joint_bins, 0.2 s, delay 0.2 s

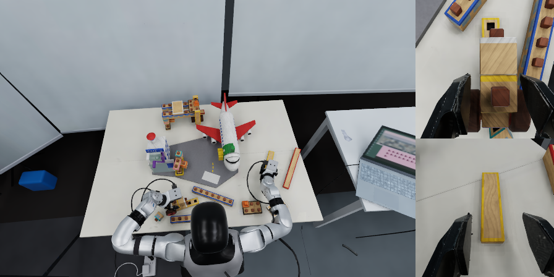R joints -28 -58 20 15 77 15 -32, 378 -351 57, 79 -37 -50, -43 -90 -1, 52. L joints -44 97 -41 -30 -49 33 -47, 220 154 98, 11 -50 -86, -98 -21 0, 51. Camera -83 6 1153, 52 -3 -85, -9 -100 -2

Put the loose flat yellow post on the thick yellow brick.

115 145 136 163 114 118 145 165 128 128 128 128 128 128 128 165
